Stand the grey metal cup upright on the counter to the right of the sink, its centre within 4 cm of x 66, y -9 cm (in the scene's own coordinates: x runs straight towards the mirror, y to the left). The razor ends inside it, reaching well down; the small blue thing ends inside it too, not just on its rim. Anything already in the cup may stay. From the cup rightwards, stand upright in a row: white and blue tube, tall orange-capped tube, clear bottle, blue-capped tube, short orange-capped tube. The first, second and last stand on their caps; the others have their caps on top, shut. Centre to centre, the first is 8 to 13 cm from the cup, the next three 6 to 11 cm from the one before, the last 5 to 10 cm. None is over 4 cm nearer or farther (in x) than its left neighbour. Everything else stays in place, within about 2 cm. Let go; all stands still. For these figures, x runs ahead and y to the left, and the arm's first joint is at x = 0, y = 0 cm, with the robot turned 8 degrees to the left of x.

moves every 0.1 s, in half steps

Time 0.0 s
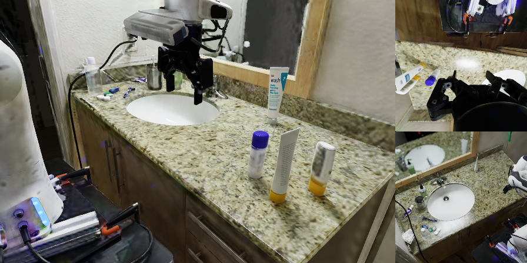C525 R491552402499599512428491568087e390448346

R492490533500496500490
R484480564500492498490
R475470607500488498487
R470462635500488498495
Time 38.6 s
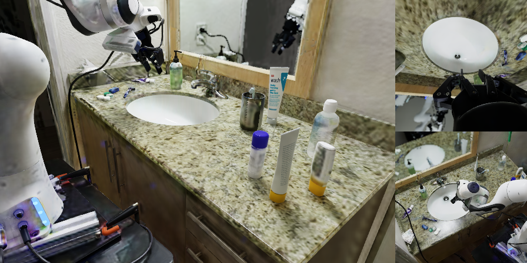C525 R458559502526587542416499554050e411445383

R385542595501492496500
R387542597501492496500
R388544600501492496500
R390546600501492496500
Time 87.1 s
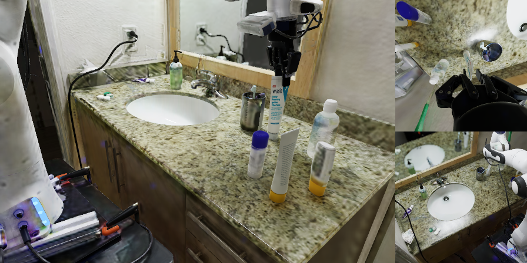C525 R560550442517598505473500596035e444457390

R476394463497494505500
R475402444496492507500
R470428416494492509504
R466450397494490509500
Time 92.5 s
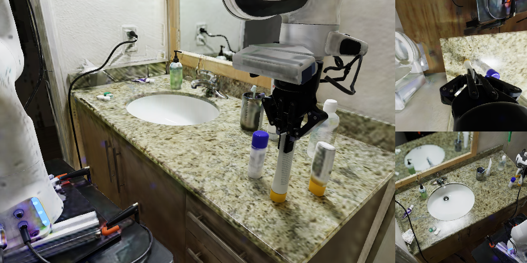C525 R542564368501600499443502582010e434449371

R531438549
R539426582
R551430616501500504490
R558440636500498506490
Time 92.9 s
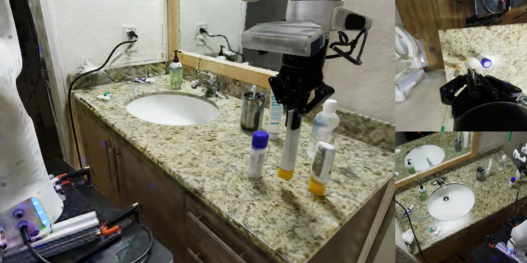C525 R547556376503600500442502582010e434449373

R562460637499480506490
R566474630499464506490
R566486622499450506490
R565490618498442508490
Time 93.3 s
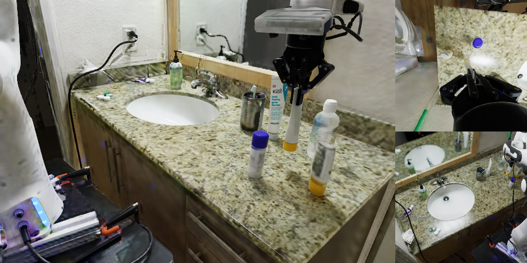C525 R556551400503600500428503569010e441453380

R566496616498438508490
R567502618499436506490
R564514613499438506490
R560526606499440506490
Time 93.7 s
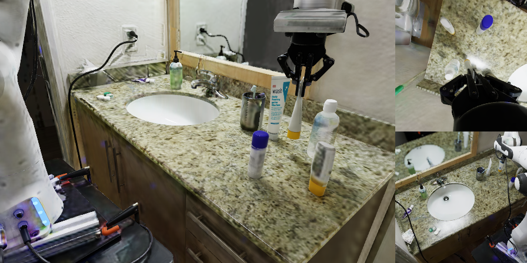C525 R564552418503600500410503542010e450460387

R549542583499446506490
R541552560499452506490
R527550532499468506490
R519544513499482504490
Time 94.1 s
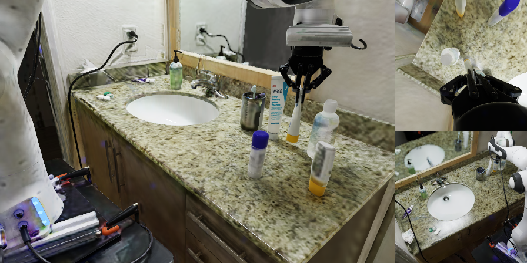C525 R568561427501600499402501522010e457467391

R516528504501490502490
R512516501
R512508503
R510508502
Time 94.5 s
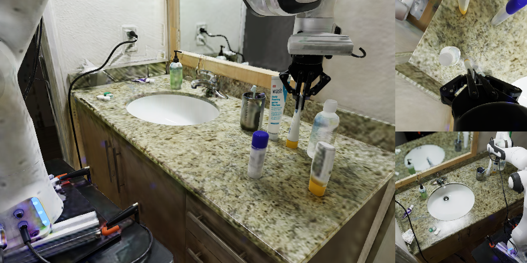C525 R569565427501600499402501519010e459469392

R508506502
R508506502
R508506502
R508506502
R508506502
R508506502
R508506502
R508506502
R506506501
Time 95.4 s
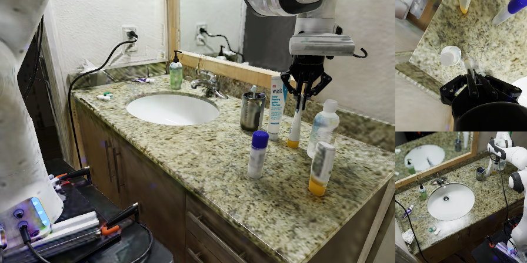C525 R570565427501600500402501518010e459469392

R504506501
R500506502
R498506501
R498506501
R498506501
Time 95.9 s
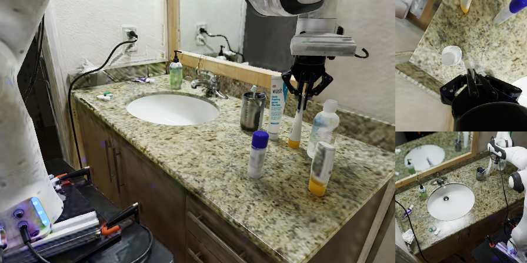C525 R571565427501600500402501518010e460469392

R498506501500500502527
R498506501500500502527
R496506501500500502527
R498500501500500500517
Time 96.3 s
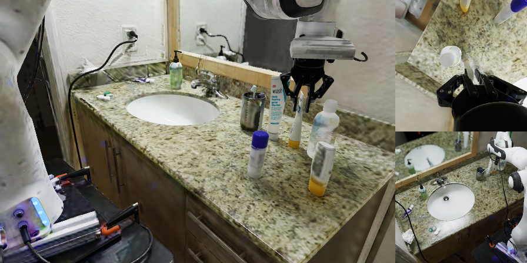C525 R570567427500600500402500518033e460470392

R500492502500500500508
R498486501
R498486501
R498486501
R496486501
R496486501
R496486499
R496486499
R496458499
R496430499
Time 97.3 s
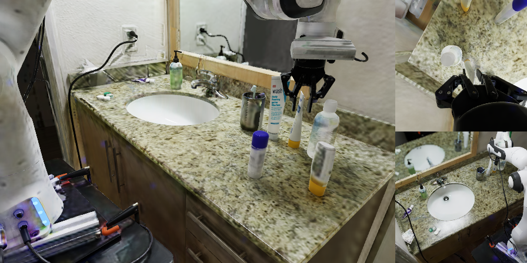C525 R571566427501600500402501518037e460470392

R494404492500508500500
R486388482502514500500
R477394453504526501513
R471406427504538499513
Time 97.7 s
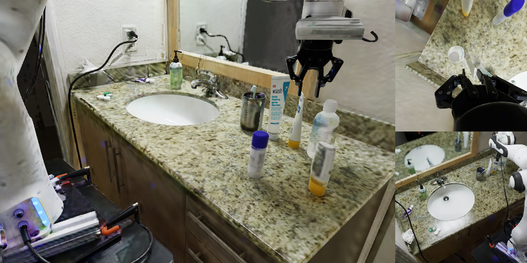C525 R573556427503600501402503522039e459468391

R463438394506548500521
R454468373508556500512
R446500363511560499520
R447518361511562497511
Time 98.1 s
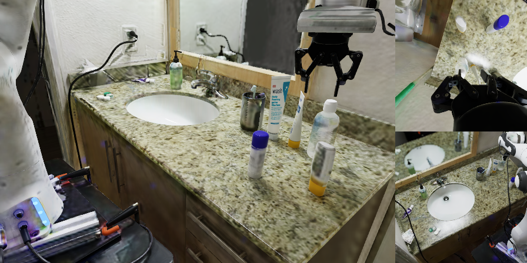C525 R574550410505600504410503544061e455463385

R443530366512562495514
R443532376512560495507
R443528391512556495505
R444524401512552495500
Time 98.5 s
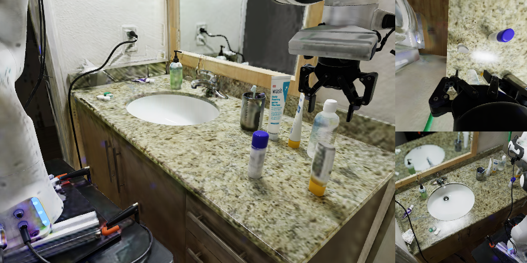C525 R571557387510599507429503570076e450458378

R449514417509546496500
R452508428509540496500
R458498446507532498500
R461492459507528498500
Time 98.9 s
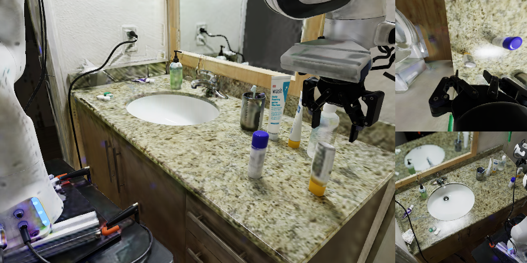C525 R568561375514599507442502582075e448456375

R467488477505520497500
R469486492504514499500
R471486501504508499500
R472486503504506501500
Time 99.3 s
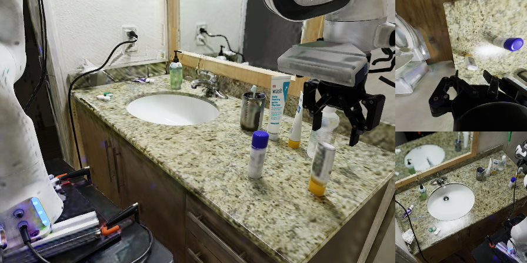C525 R567561373515599508446502584075e447455374

R474486504502506500500
R475486502502506500500
R475486502502506500500
R475486502
R475486502
R475486502
R477486502
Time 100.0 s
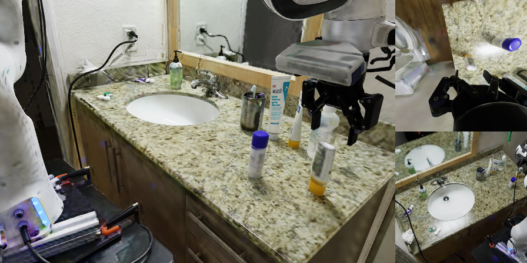C525 R566560373515599508448501585075e446455374

R481490503
R487494503
R494500500
hold
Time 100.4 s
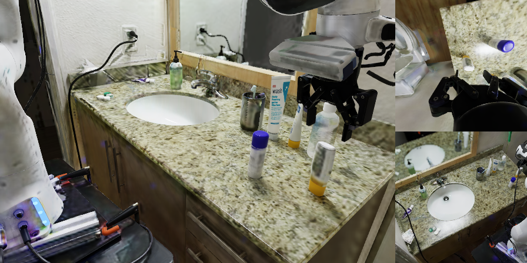C525 R564559374515598509449500586075e443453374

R502504499
R505504497
R504504499
R505504497
R505504497
R505502497
R504502499
R504502499
R504502499
R505502497
R509530498498508500500
R513556497498518500500
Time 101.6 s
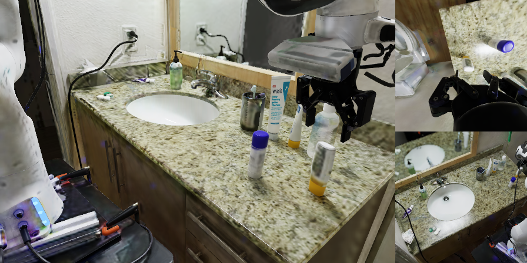C525 R563559374515598509449500586075e443453374

R515576500498516500500
R518588501498510500500
R520580501
R520566501
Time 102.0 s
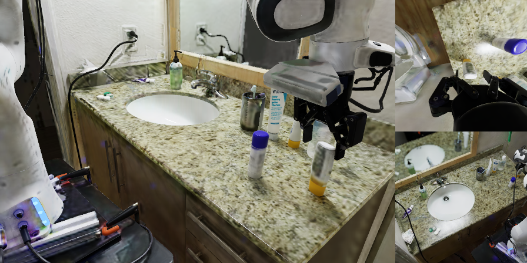C525 R564570373516599507455501589075e447455375

R518550502
R518538502
R516526504500500500460
R516518504502498500460
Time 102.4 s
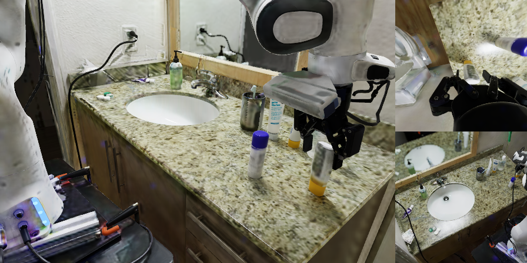C525 R564574373516599507456501590067e449457376

R515514506502498500460
R516512504500498500460
R516512504500498500460
R516512504500498500460
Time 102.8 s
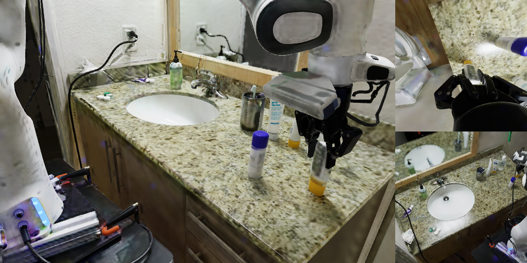C525 R564574373516599507457501590043e449457376

R516512504500498500460
R516512504500498500460
R516512504
R516512504
R514512503
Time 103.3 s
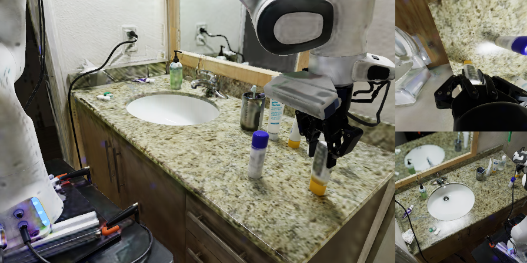C525 R565574373516598507457501590042e449457376

R510512501
R514490501
R519466505
R553448518
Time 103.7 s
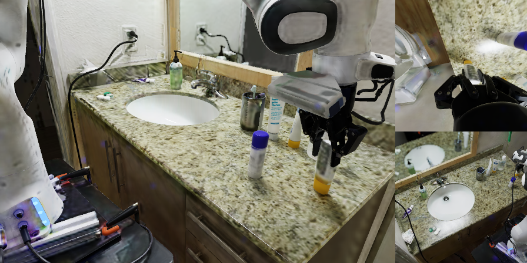C525 R568573374517598507456501590042e451459377

R586432528
R618442540
R641460546
R645492545
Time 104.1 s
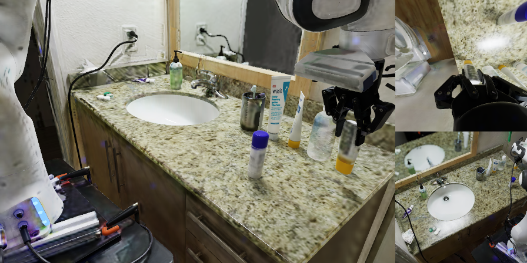C525 R582564381518598508455501589042e458465379

R646516541
R630534531
R616540523
R580538510
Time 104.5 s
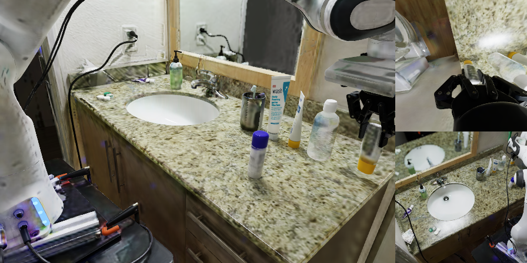C525 R599570387517598507455501589042e472480381

R549532500
R526518494
R512506495
R501506494
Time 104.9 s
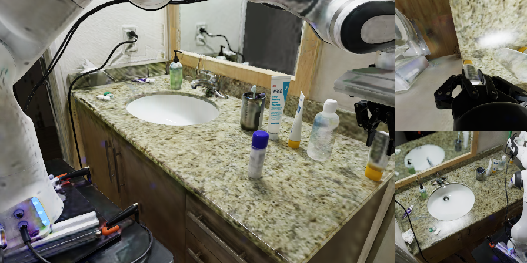C525 R604575387518598507455502589043e476488381

R497510495
R495510495501502504490
R495510495501502504490
R495510495501502504490
R495510495501502504490
R495510495501502504490
R495510495501502504490
R495510495501502504490
R495510495
R495510495501502504521
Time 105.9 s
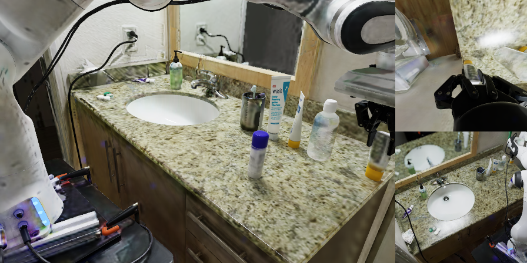C525 R605575387518598507455502589043e477488381

R495510495501502504521
R495510495501502504521
R495506495501502504515
R499494496501502502505
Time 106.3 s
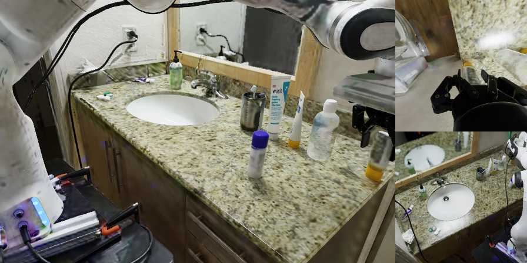C525 R604578387516598507455501589064e477489381

R501486496
R499482498
R498484500
R496484499
R496486499
R496486499
R496486499
R494454499
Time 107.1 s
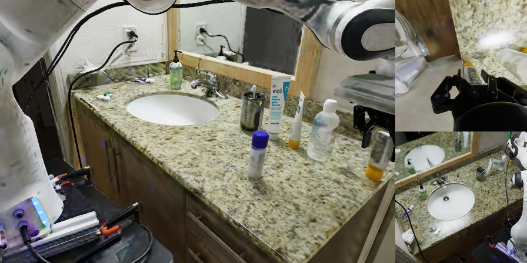C525 R604578387516598507455501589064e477489381

R492424498
R483408496500504502500
R470404495
R427424494498508508500
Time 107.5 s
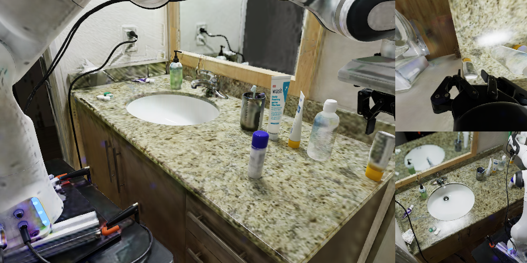C525 R604568388517598509456500590064e475486380

R388444492496512509500
R345466492493518513500
R316474493490520514500
R299478495491520512500
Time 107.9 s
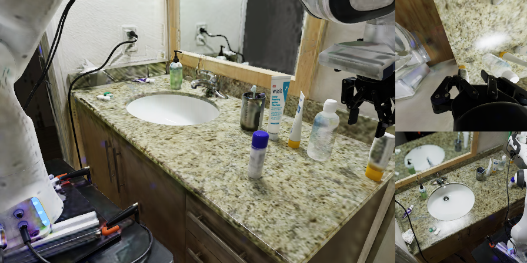C525 R590563388511599506463499593064e466473382

R291480495493520513500
R287484494493520511500
R288486492494520509500
R300488491494520507500
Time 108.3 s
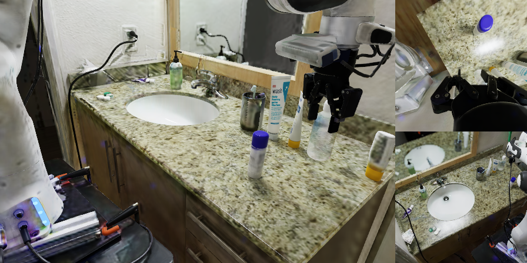C525 R565562389504600502473499596064e451459381

R312490492496518507500
R337492492497516505500
R356492490497512503500
R383494489498510501500
